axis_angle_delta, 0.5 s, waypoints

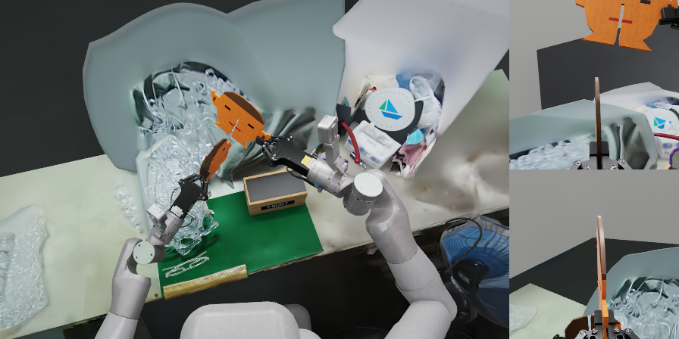R 497 -51 421, 61 80 -1, 77 -59 -22, 4. L 501 103 253, 73 -61 30, -63 -78 -5, 4. Camera 73 -12 1133, 44 -2 -90, -6 -100 -1

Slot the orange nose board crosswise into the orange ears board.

right position: 0.0 0.0 0.0; gripper: 0.0
left position: 1.2 -2.0 1.0; rotation: 0.83 -0.54 -0.12 10.7; gripper: 0.0
